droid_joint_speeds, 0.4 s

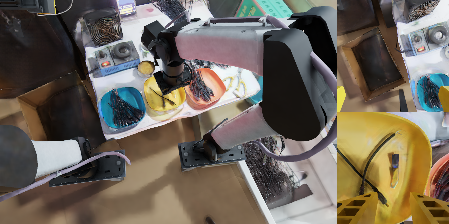R joints 31 84 49 -51 10 14, 221 -89 56, 13 -11 -98, 28 -95 15, 33. L joints 13 76 97 -83 5 13, 272 236 315, 48 2 -88, -1 -100 -3, 94. Camera -79 9 567, 38 -13 -92, -14 -99 8

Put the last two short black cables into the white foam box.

[0.01, 0.14, 0.12, -0.11, -0.18, -0.21, 0.64, 0.00, 0.00, 0.00, 0.00, 0.00, 0.00, 0.00]
